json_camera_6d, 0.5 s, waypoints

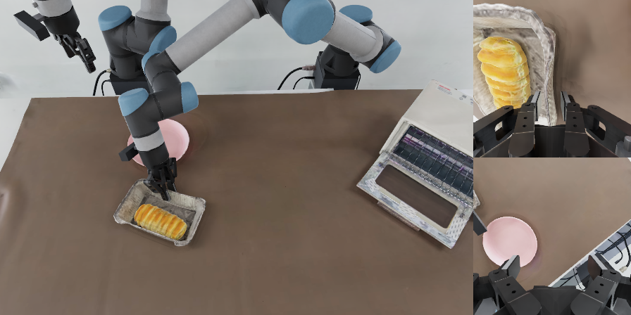R -413 -255 893, 0 56 83, -75 -55 36, 85. L -197 100 974, 22 87 45, 37 -50 78, 26. Camera 905, 1 -57 -82
{"right": {"position": [-0.413, -0.255, 0.893], "rotation": [-0.657, 0.624, -0.424, -0.754, -0.546, 0.364], "gripper": 0.085}, "left": {"position": [-0.197, 0.100, 0.974], "rotation": [-0.901, 0.010, 0.433, 0.371, -0.499, 0.783], "gripper": 0.026}}

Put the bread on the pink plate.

{"right": {"position": [-0.398, -0.232, 0.890], "rotation": [-0.714, 0.573, -0.404, -0.701, -0.587, 0.406], "gripper": 0.068}, "left": {"position": [-0.106, 0.011, 0.915], "rotation": [-0.903, 0.008, 0.429, 0.369, -0.496, 0.786], "gripper": 0.026}}
